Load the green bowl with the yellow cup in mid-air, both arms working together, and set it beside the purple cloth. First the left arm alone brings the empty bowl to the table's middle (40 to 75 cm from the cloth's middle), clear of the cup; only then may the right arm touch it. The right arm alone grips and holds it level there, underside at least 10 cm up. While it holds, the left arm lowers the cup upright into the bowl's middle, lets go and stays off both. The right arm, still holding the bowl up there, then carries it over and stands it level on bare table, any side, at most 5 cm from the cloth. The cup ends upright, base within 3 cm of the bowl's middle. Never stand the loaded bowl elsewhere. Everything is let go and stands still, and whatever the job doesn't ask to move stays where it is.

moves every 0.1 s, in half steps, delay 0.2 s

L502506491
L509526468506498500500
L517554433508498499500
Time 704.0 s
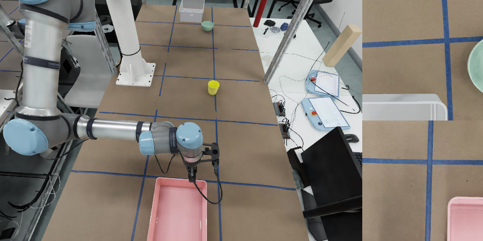C555 R514692320510599504495505400088 L555685732498600504486503401087

L523584391513498497500
L524612353514496493500
L518630320512496489500
L507640299509494486500
L495636295503494487500
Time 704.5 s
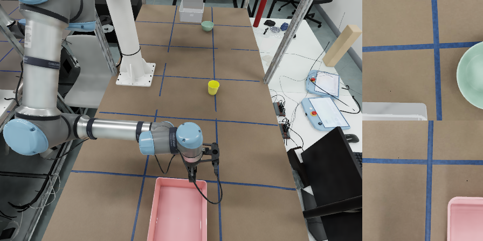C555 R514692320510599504495505400088 L558694721499600508488508401087

L486620311500494487500
L483592350498496490500
L484562398498496493500
L489536439
L493518468
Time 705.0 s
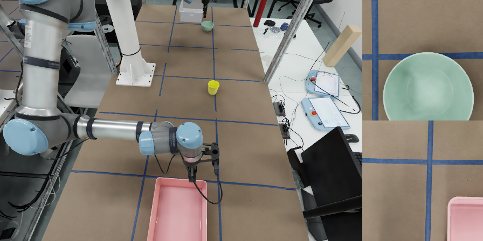C555 R514692320510599504495505400088 L557713691505599511491511401087

L497508485
L498504493
hold
hold
hold
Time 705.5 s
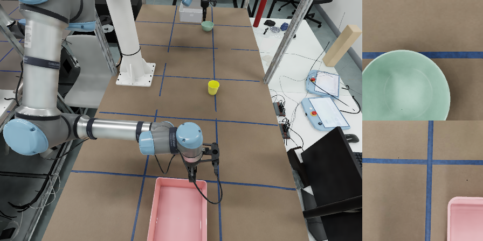C555 R514692320510599504495505400088 L556716687506599510492511401087

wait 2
L507506498500502497492
L512514495499502492492
L519522493499502489484
L522528490499502486484
L525532489497502485484
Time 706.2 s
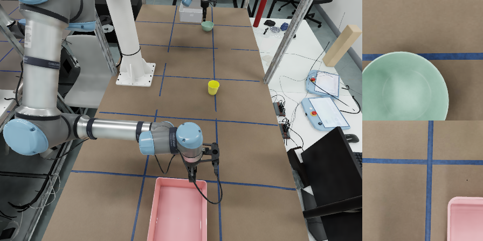C555 R514692320510599504495505400088 L557716687508599510492511401080

L526534488499502483485
L527534486499502483484
L527534486499500483485
L526536488499500483483
L526536488499500483484
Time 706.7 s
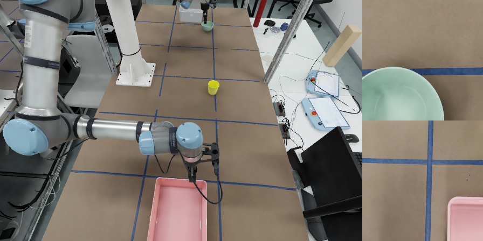C555 R514692320510599504495505400088 L561721685516598509491511401064

L525538489499502483485
L523538488499502486485
L521540491499502489490
L519540493499500492491
L517542496500500494494
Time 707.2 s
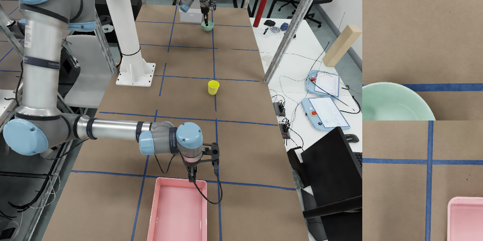C555 R514692320510599504495505400088 L564726684524597509492511401045

L514544499500500497495
L513542500500500500495
L510542501500500500495
L507532501500500500464
L506522500500500500464
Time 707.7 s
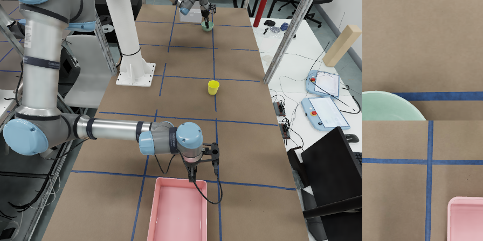C555 R514692320510599504495505400088 L567732683527596508492511401036

L503512500500500500466
L501506498500500500467
L501504498500500500481
L500502500500500500493
L500502500500500500493
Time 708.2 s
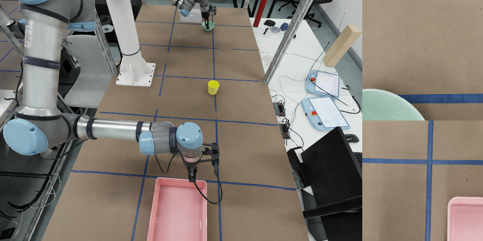C555 R514692320510599504495505400088 L568735683527596508492511401007

L500502500500500500493
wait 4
L499492502
L497482500
L497470500
L500460500
L500456503
L500454503
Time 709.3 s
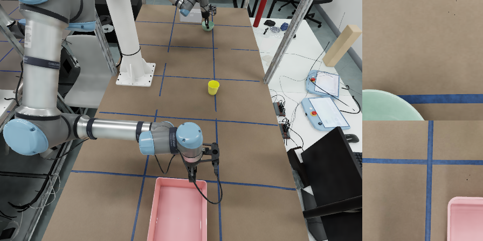C555 R514692320510599504495505400088 L568733683527596508492511401006

L500452503
L500452503
L499452502
L499452502
L499450502
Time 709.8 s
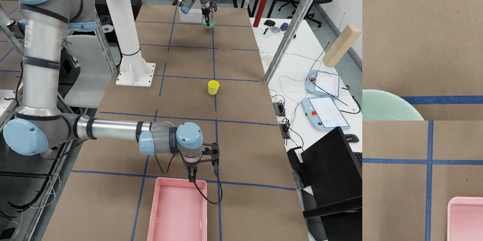C555 R514692320510599504495505400088 L568726683527596508492511401006

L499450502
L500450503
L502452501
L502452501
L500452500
